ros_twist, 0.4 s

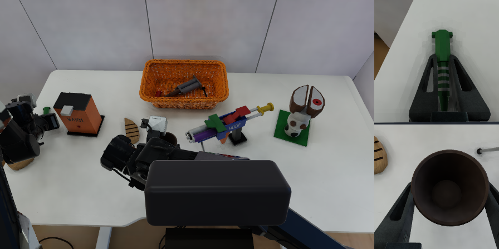R 330 87 94, 77 -12 -62, -13 -99 4, 68. L 490 508 15, 83 24 -50, 28 -96 0, 15. Camera -39 20 694, 59 1 -80, 1 -100 0

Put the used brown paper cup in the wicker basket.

right_twist: {linear: {x: 0.222, y: -0.078, z: 0.117}, angular: {x: 0.01, y: 0.00, z: 0.35}}
right_gripper: {position: 0.066}
left_twist: {linear: {x: 0.000, y: 0.000, z: 0.000}, angular: {x: 0.00, y: 0.00, z: 0.00}}
left_gripper: {position: 0.004}
